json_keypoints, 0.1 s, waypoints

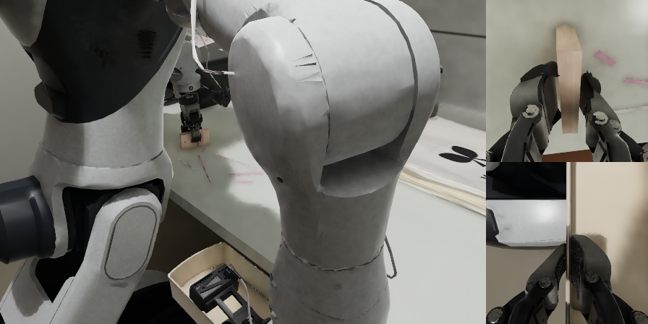R -49 -338 -61, 2 74 -67, 100 0 3, 3. L 273 178 32, 9 -2 -100, -27 -96 -1, 16. Camera -298 -645 492, 60 64 -48, 73 -68 0
{"right": {"points": [-51.9, -426.9, 18.9, -60.5, -337.7, -61.7, -37.9, -337.7, -60.9]}, "left": {"points": [261.7, 180.6, 151.6, 268.0, 160.8, 32.0, 277.7, 195.5, 32.2]}}

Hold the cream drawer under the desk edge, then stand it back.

{"right": {"points": [-28.9, -406.1, 18.0, -39.7, -317.5, -62.9, -19.7, -317.0, -62.5]}, "left": {"points": [260.2, 180.2, 149.4, 266.6, 163.8, 29.8, 274.5, 192.1, 30.0]}}
